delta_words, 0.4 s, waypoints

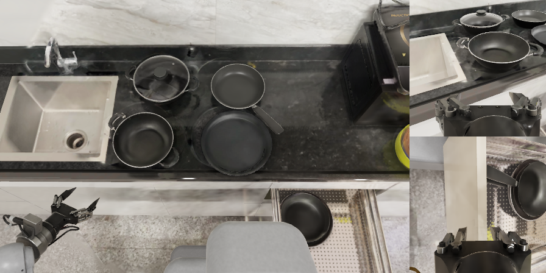R 471 1289 -44, 1 90 43, 1 -43 90, 42. L -404 1020 279, 32 58 75, 92 -1 -38, 88. Camera 1555, -2 90 43, 100 2 0

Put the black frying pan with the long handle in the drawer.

R left 15 up 88 away 64 tipaway 2 ccw 6 tipright 1 open 12
